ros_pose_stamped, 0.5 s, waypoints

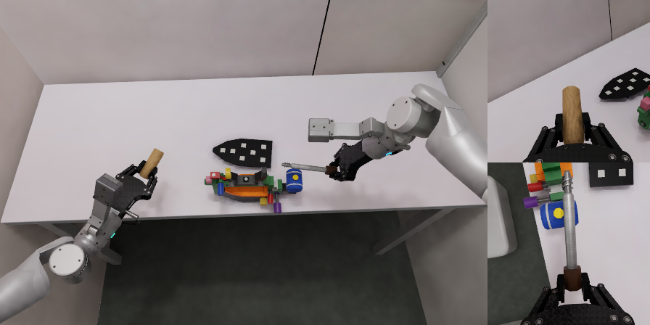R 508 -219 143, 8 33 -94, 99 -11 5, 21. L 507 229 162, 89 -41 -18, -44 -88 -19, 25. Camera 147 -7 867, 47 1 -88, 0 -100 -1
right_pose: {position: {x: 0.5079, y: -0.2187, z: 0.1428}, orientation: {x: -0.729, y: -0.662, z: -0.144, w: 0.097}}
right_gripper: {position: 0.0208}
left_pose: {position: {x: 0.5067, y: 0.2295, z: 0.1622}, orientation: {x: 0.731, y: -0.235, z: 0.636, w: 0.076}}
left_gripper: {position: 0.0247}

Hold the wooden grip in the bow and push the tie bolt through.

right_pose: {position: {x: 0.5060, y: -0.2024, z: 0.1457}, orientation: {x: -0.688, y: -0.713, z: -0.116, w: 0.073}}
right_gripper: {position: 0.0000}
left_pose: {position: {x: 0.5020, y: 0.0927, z: 0.2029}, orientation: {x: 0.568, y: -0.511, z: 0.639, w: 0.087}}
left_gripper: {position: 0.0000}
